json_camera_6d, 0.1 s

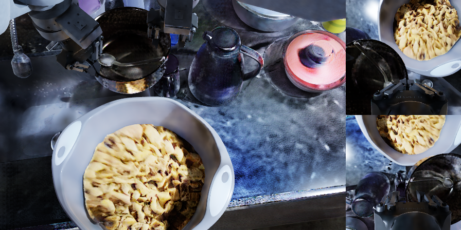R -11 -142 809, -10 30 95, -99 -8 -8, 40. L -156 -84 798, 12 37 92, -67 71 -20, 3. Camera 1168, 0 -40 -92
{"right": {"position": [-0.011, -0.142, 0.809], "rotation": [-0.057, 0.951, -0.305, -0.993, -0.084, -0.078], "gripper": 0.040}, "left": {"position": [-0.156, -0.084, 0.798], "rotation": [0.732, 0.594, -0.335, -0.671, 0.714, -0.200], "gripper": 0.003}}

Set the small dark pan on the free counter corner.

{"right": {"position": [-0.011, -0.139, 0.813], "rotation": [-0.056, 0.950, -0.307, -0.994, -0.083, -0.077], "gripper": 0.040}, "left": {"position": [-0.156, -0.084, 0.798], "rotation": [0.732, 0.593, -0.335, -0.671, 0.714, -0.200], "gripper": 0.000}}
